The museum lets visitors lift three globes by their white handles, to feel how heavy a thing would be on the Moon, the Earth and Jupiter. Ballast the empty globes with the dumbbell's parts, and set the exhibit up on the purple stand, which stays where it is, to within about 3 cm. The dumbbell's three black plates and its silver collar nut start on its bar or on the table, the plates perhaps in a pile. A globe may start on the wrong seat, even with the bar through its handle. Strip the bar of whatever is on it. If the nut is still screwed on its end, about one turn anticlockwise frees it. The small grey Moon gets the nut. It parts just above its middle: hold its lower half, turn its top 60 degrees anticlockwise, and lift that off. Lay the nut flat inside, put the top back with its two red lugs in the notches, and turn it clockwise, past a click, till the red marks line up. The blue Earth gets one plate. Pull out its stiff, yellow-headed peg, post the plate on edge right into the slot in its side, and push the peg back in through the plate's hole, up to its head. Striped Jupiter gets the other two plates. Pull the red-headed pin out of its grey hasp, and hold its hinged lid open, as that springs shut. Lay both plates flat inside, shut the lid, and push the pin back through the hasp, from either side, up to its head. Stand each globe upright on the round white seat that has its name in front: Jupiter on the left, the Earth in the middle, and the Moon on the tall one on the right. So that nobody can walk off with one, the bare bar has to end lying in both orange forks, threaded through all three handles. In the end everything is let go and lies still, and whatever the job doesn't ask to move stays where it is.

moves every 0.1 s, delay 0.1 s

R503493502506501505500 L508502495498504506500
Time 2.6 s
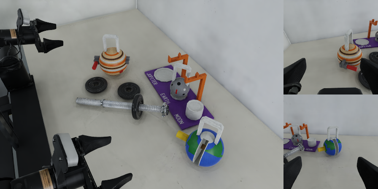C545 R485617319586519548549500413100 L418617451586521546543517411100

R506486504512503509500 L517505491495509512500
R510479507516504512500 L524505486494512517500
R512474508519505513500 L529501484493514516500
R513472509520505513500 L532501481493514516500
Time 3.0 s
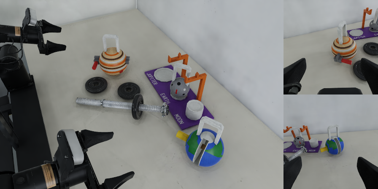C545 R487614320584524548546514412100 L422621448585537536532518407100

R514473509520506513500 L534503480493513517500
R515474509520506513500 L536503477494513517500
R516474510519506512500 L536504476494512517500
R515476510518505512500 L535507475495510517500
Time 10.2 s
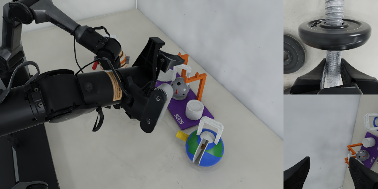C545 R514577341576533556471594484070 L476658396504600500473501404024

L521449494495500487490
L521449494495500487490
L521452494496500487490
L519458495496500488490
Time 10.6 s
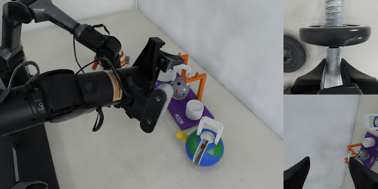C545 R514577341576533556471594484070 L478653395507600498472500404024

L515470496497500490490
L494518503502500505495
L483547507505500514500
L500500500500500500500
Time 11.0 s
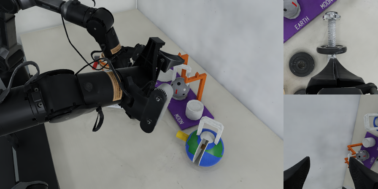C545 R514577341576533556471594484070 L485637392525597492472500404000

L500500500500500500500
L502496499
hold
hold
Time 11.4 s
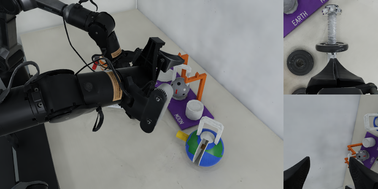C545 R514577341576533556471594484070 L485637393525597493472500404000

hold
R500512510496495504500 L498505498507499498500
R500523520491491507500 L495509497513498495500
R499523520492491507500 L495510497513498495500
R499529522490489508500 L494511498515499494500
R499533524488488509500 L493511498517498493500
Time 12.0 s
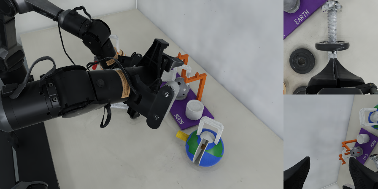C545 R515583346569541559466591476070 L483639391528596504473511404000

R499526520490490507500 L494510498514499494500
R498528521490489508500 L493511498515499493500
R498531523488488508500 L491514499516498493500
R498527519490489506500 L492513499514498494500
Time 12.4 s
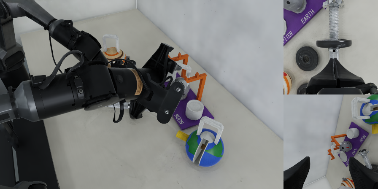C545 R515592353557554562461584463070 L481641390535592519476529407000

R498530520490489507500 L491515500515498494540
R498532522489488507500 L489516503517498493540
R498527519490490506500 L489514503515498494532
R496530519490488507500 L488515504517498493512
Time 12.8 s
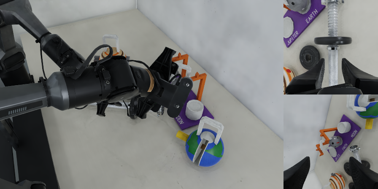C545 R515603361543566562459575448070 L478645389543583534480546414041

R497533520489487508500 L487515505518498492500
R497529518490489507500 L489513505516498493500
R496531519490488507500 L488513505516499492500
R496534520489487508500 L487513505517499491500
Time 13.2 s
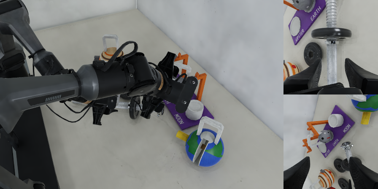C545 R515612367530575559460566436070 L475649389549574547485560421043

R497529517490489506500 L488511505515499492500
R496532516490488507500 L492507505511499495500
R496534518489487507500 L496503506506498497500
R496530515491488507500 L498501506504498498500
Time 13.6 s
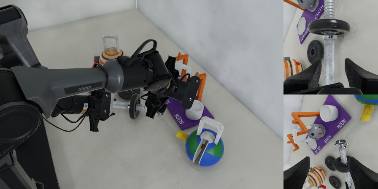C545 R515621372518582555463557427070 L472652388553565553488568428043

R496533514490488507500 L498501506504499499500
R497533513490488507500 L498501506504499500500
R497531512491489507500 L498501505504499500500
R496522507493492505500 L498501504503500500500
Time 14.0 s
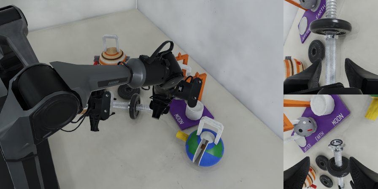C545 R515631378504588548468547417070 L472652389553564555490569429043

R497518504494493504500 L499501502
R499516502495493503500
R500516502495493503500
R499515501495494503500
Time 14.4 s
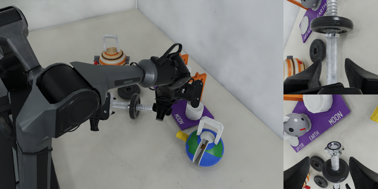C545 R516638380496590544473541413070 L472652390554563556490571430043

R498513500496495503500
R498511500496496502500
R498510500496496502500
R499510500496496502500
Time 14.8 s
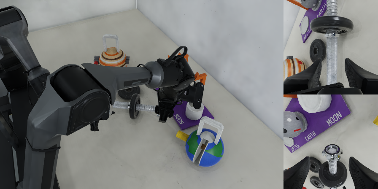C545 R516642381492591541475538411070 L472652390554563556490571430043

R498510500496496502500
R497508499497496502500
R497505499498497501500
R497502499
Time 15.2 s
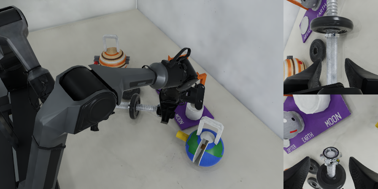C545 R517644381489592539477536409070 L472652390554563556490571430043

R497501499
R496501499
R496501498
R497501498
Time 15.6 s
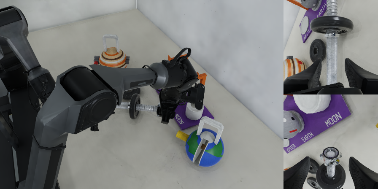C545 R517644381489592539477536409070 L472652390554563556490571430043

R498501498
hold
hold
hold
